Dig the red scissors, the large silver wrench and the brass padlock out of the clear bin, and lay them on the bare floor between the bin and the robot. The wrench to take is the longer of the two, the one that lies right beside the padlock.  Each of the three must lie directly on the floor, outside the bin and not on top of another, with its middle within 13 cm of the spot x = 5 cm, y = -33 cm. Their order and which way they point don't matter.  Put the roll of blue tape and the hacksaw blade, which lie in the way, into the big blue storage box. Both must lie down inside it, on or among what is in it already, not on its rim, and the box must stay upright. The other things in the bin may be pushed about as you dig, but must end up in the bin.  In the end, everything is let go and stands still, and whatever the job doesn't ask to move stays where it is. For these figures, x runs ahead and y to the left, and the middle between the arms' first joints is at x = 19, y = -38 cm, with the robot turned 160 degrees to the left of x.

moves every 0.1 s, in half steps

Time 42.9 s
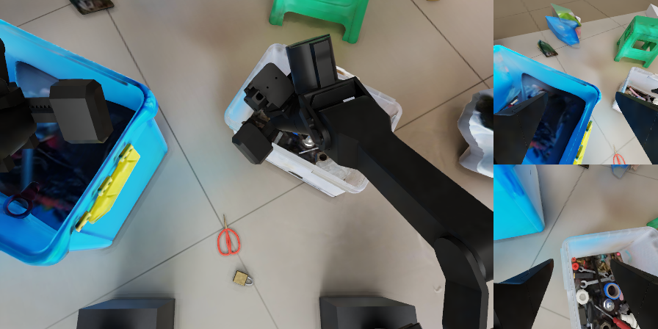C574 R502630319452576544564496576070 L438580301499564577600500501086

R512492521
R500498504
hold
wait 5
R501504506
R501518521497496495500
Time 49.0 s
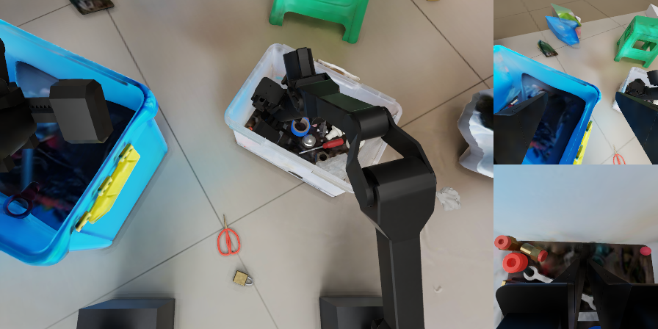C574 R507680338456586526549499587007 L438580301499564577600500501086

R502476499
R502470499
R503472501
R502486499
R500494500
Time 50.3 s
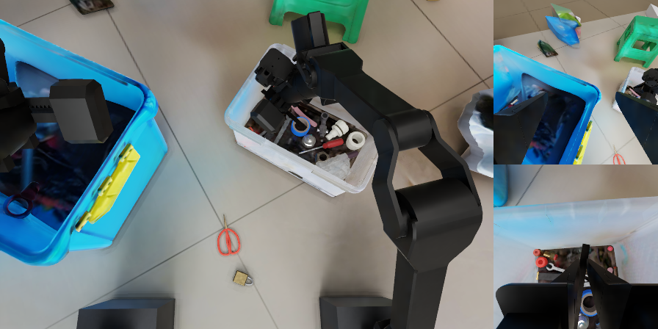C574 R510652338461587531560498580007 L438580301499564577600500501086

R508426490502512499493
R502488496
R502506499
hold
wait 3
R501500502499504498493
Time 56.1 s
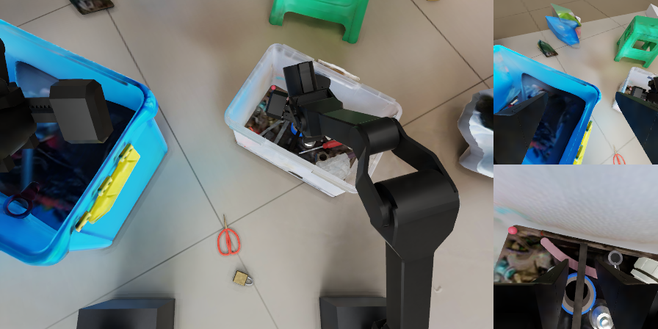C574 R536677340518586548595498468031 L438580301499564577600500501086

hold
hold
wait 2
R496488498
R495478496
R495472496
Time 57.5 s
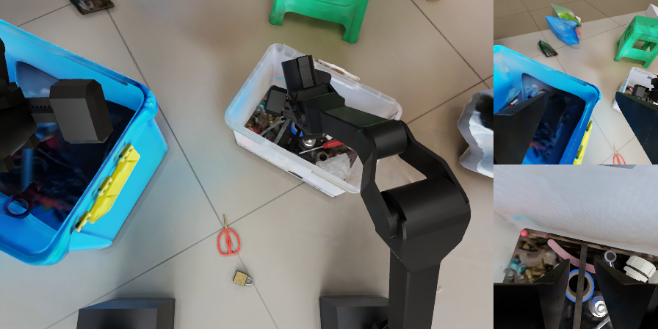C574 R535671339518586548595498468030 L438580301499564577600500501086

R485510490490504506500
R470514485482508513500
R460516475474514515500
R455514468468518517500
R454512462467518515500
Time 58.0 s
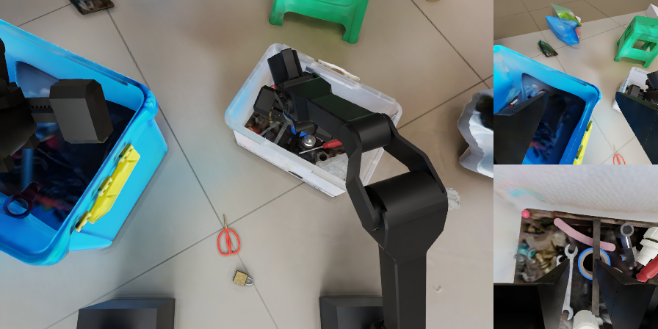C574 R527674333513595529591500458030 L438580301499564577600500501086

R459506462470518513500
R468502466475516508500
R480500479484510505500
R490498492493504504500
hold
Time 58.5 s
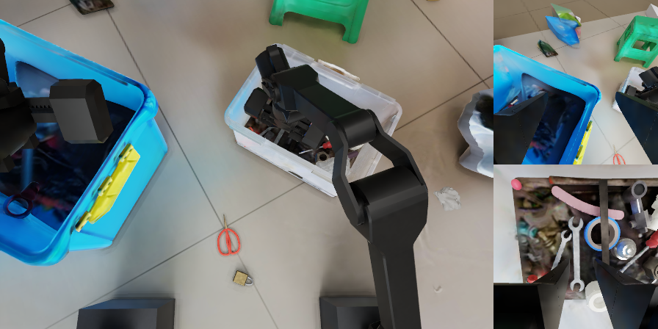C574 R521675327509599513586498449030 L438580301499564577600500501086

hold
hold
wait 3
R498506501501500502493
R498512501502500503493
R497514499503500505500
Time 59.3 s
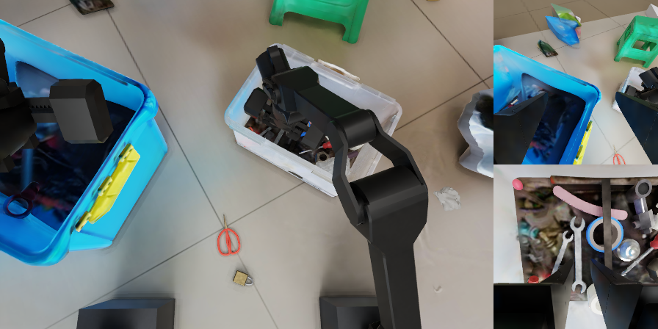C574 R521676328508599514586500449022 L438580301499564577600500501086

R497514499
R497512499502500503500
R497506502503498505500
R499508498
R498506501
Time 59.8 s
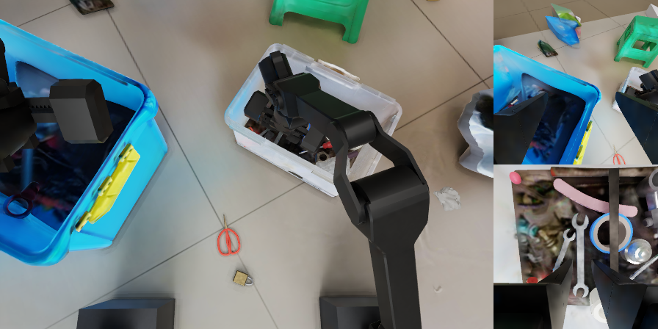C574 R520679328504599516586504450023 L438580301499564577600500501086

R500508500
R499510498
R502510499
R500508500
R502510499
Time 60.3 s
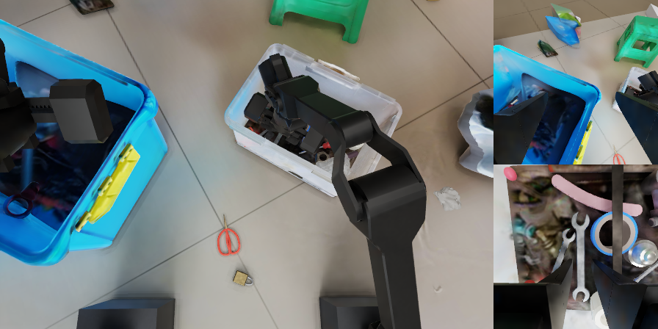C574 R520681328504599516587504450023 L438580301499564577600500501086

R500510500
R502508499
R502506499
R500502500
hold
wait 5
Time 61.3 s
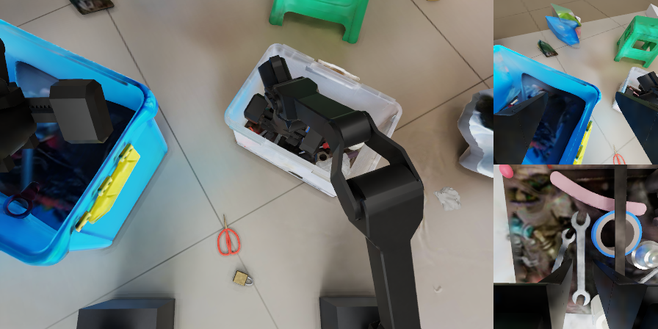C574 R520682328504599516587504450023 L438580301499564577600500501086

R500500500500500500477
R500498500500500500477
R500500500500500500491
R500500500501502502493
R500498500500500500493
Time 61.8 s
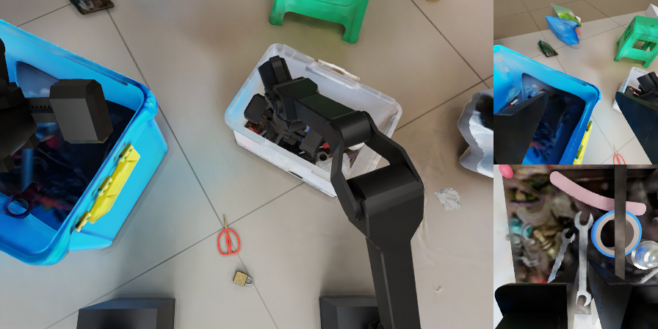C574 R520682328504599516586504450008 L438580301499564577600500501086

R502500499500500500493
R500488500
R500476500
R498468501
R499470503
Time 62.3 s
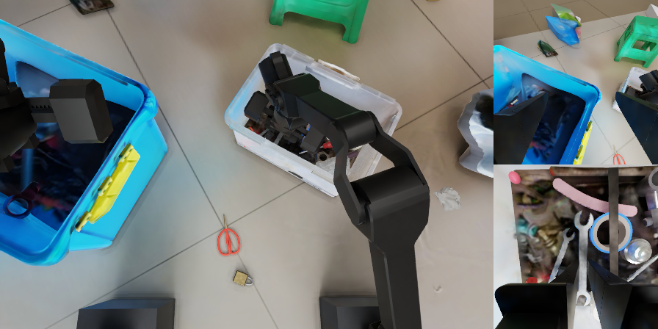C574 R520678328504599516586504450008 L438580301499564577600500501086

R498484501
R500496500
hold
hold
R502480499500498500493
R504432500505494501493
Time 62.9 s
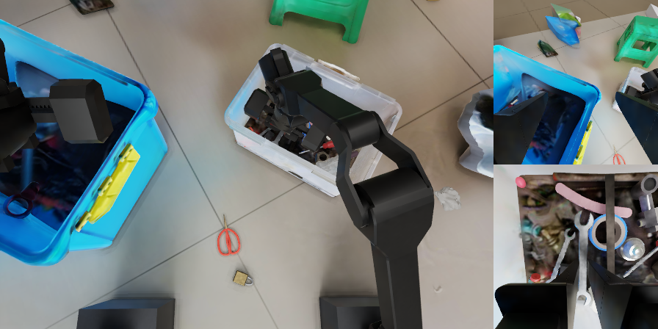C574 R520674327504599516587505451008 L438580301499564577600500501086

R511378496509488504493
R517342485511484503493
R521340473511482503493
R520366467508484502493
R514416473505490501493
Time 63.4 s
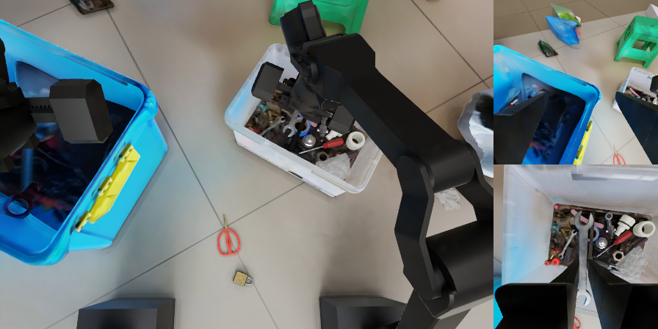C574 R524639324499597525592511463008 L438580301499564577600500501086

R506466487
R502494496
hold
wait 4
R492500491500498500493
R474500469500492500493
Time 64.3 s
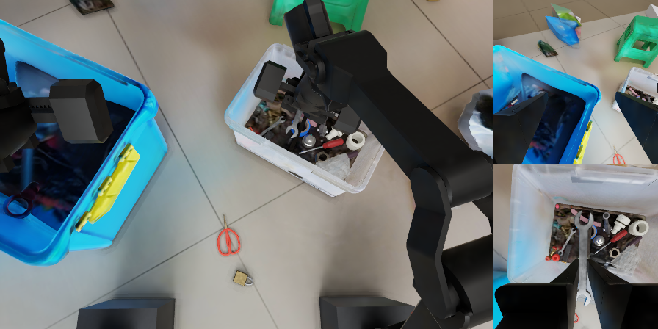C574 R523637321498597525593511465008 L438580301499564577600500501086

R452500440500484500493
R438502411500476500493
R433506384500470500493
R437510368500466500493
R449518360500466500493
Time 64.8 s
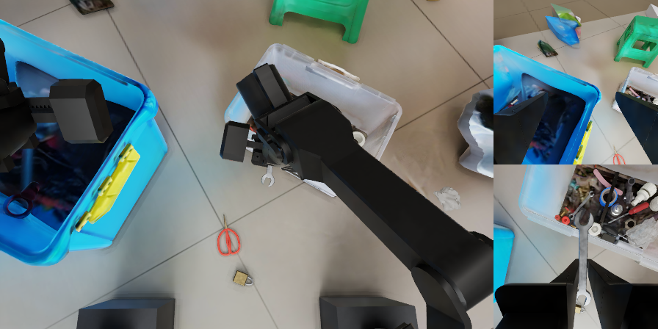C574 R508638295492597524599511488008 L438580301499564577600500501086

R464524358500466500493
R480526370500470500493
R493526390500474500493
R499522417500480500493
R501512451503488501493
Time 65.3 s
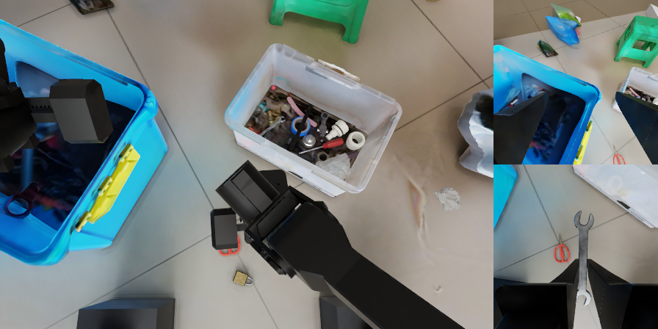C574 R504643268487597521599511511008 L438580301499564577600500501086

R502504480
hold
hold
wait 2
R497508499500498500493
R493528500499496498493
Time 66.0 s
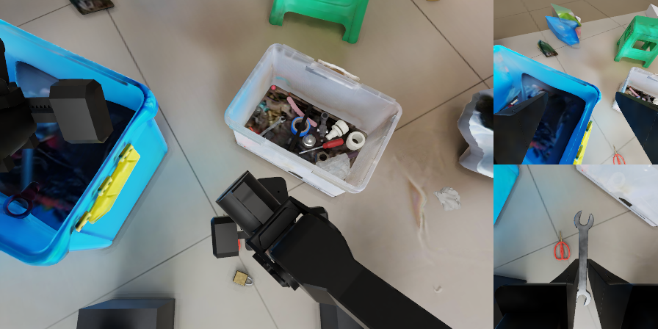C574 R504645266487597522599511512008 L438580301499564577600500501086

R491554496498492497493
R488578491495490496493
R490594483495488496493
R497600476497486495493
R504602467496484493493
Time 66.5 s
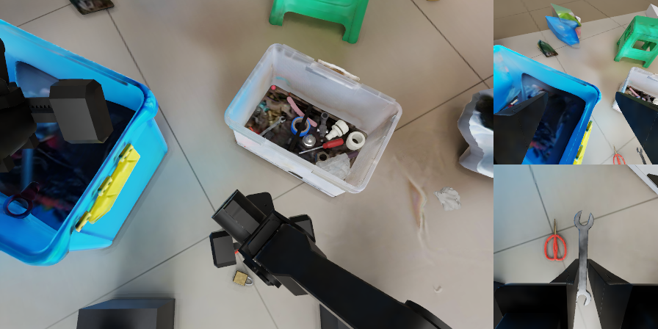C574 R502666262488598518597508522008 L438580301499564577600500501086

R509598464496486493493
R515586463495486496493
R518570464497488495493
R519552470498490497493
R512530481
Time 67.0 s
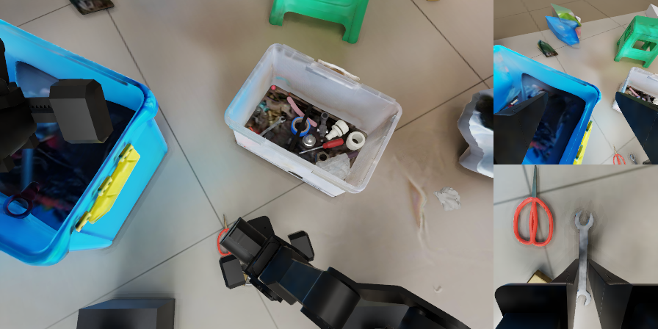C574 R505682254490599514595505532008 L438580301499564577600500501086

R506512494
R502504499
hold
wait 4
R500500500499500498522
R500500500499500498522
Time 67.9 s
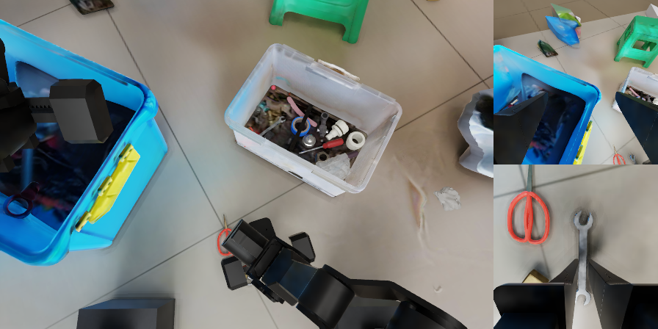C574 R506684253491599514595505532020 L438580301499564577600500501086

R500500500500500500519
hold
hold
hold
hold
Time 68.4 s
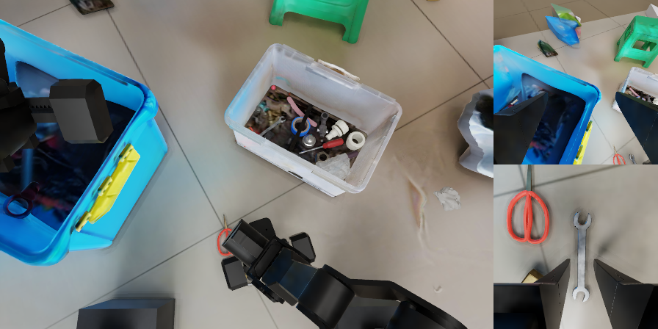C574 R506684253491599514595505532029 L438580301499564577600500501086

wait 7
R500492504
R507472515499504505500
R515446526496508512500
R527426530495510515500
R539414530496512516500
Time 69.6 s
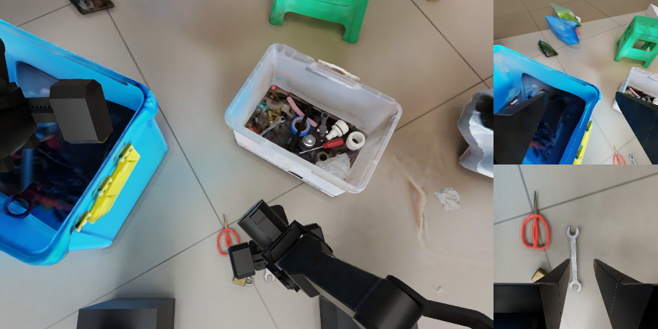C574 R510672258484598512596513526029 L438580301499564577600500501086

R548412525500512519500
R550414517502512520500
R548426506501510518500
R539444502501508513500
R523466500502506508500
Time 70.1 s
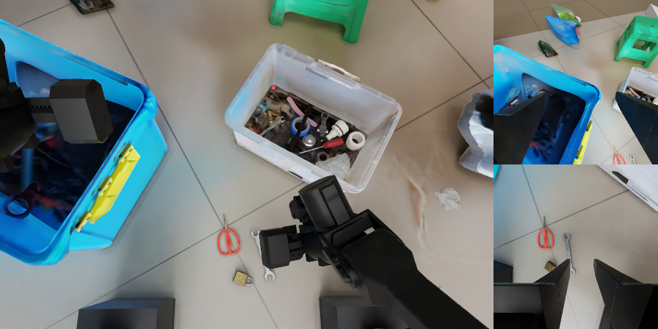C574 R520655262471594515595526517029 L438580301499564577600500501086

R509486499
hold
hold
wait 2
R506490510503504501500
R525462541513520502500
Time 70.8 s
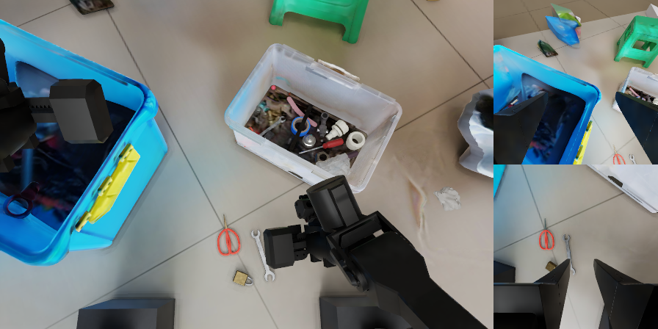C574 R522652263470594519595527515029 L438580301499564577600500501086

R552422576525540503500
R589386594537556503500
R621358589544568504500
R644344561547574500500
R646344527546574498500
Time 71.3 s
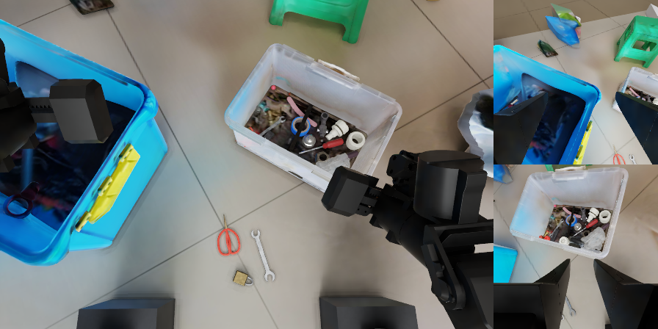C574 R549620282491579560591530473029 L438580301499564577600500501086

R634358494540566497500
R605388477533552497500
R564430478521532497500
R526472489509514499500
R505494497
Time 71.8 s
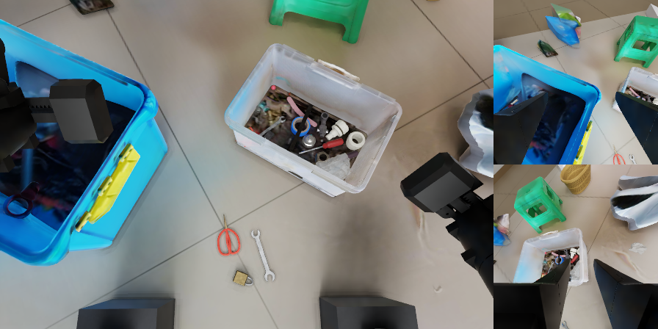C574 R568601278514566574580536452029 L438580301499564577600500501086

hold
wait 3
L503500505
L514502520500504500500
L529504541497508499500
L547510563495510499500
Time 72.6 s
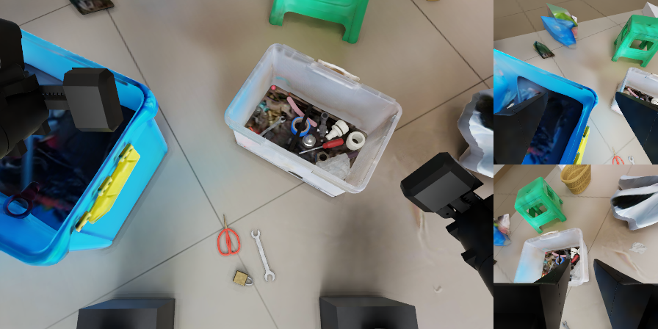C574 R568601278514566574580536452029 L441581305501564577600500498086

L566516579495514499500
L584526590495516499500
L602536597495518499500
L622552599493520500500
L639568596493520500500
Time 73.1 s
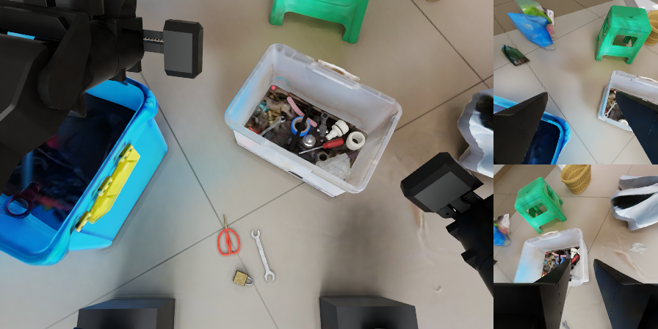C574 R568601278514566574580536452029 L467592330514569571598499482086

L654582585493520500500
L664594572494520501500
L667604554494522501500
L664608537494520501500
L656612519494518501500
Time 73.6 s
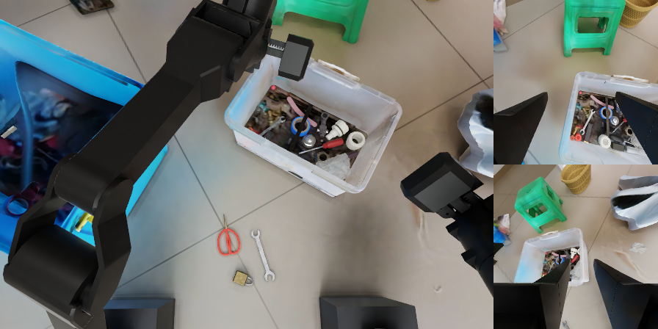C574 R568601278514566574580536452029 L508618344525573563594499465086

L642608504495516503500
L624600493497514502500
L601584489497512502500
L572564487498510501500
L542536491
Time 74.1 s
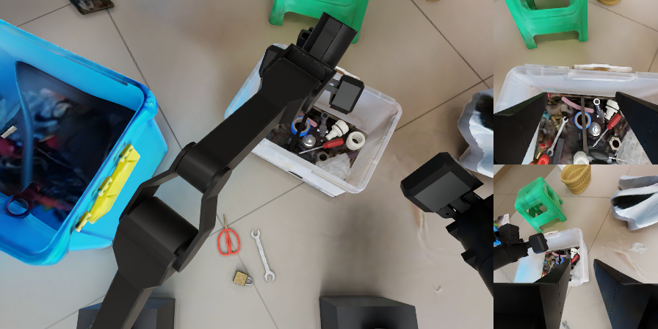C574 R568601278514566574580536452029 L533640341530576558589499455086

L516516495
L503504501
hold
hold
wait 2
L505540504497500502500
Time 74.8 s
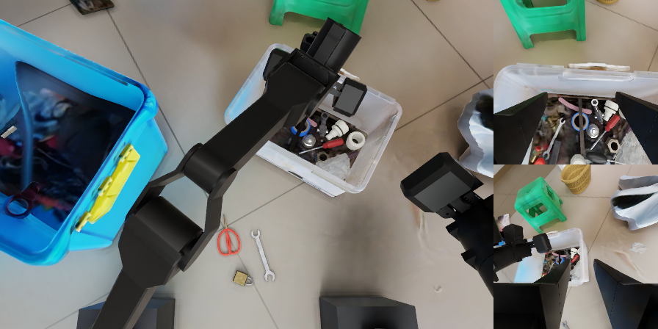C574 R568601278514566574580536452029 L535641341530576558589499454086

L515624510491500505500
L517696506489500509500
L511676498491500508500
L503584498
L503510501
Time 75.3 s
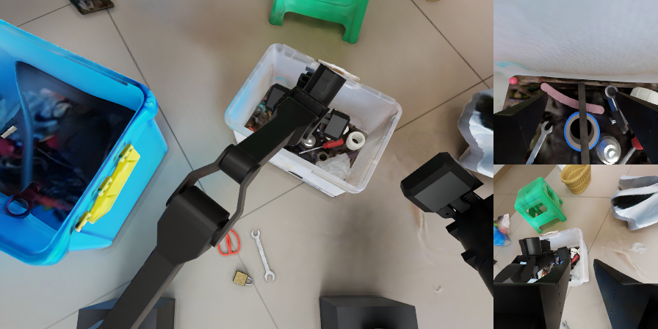C574 R568601278514566574580536452029 L536673341526581553589501455086

L502490503
hold
hold
hold
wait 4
L500506500500500500460
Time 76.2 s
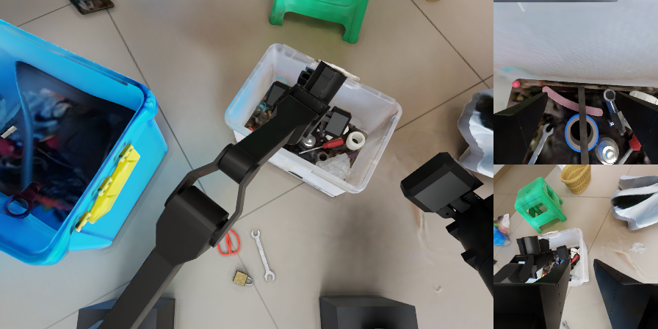C574 R568601278514566574580536452029 L536672341527580553589500455079

L500508500500500500460
L500510500500500500460
L500510500500500500478
L500508500
L500508500
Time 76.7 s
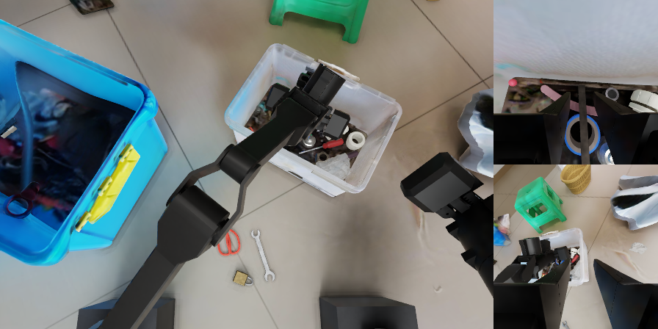C574 R568601278514566574580536452029 L536674341527580553589500455028

L498510501
L500510500
L500508500
L503508501
L502510499
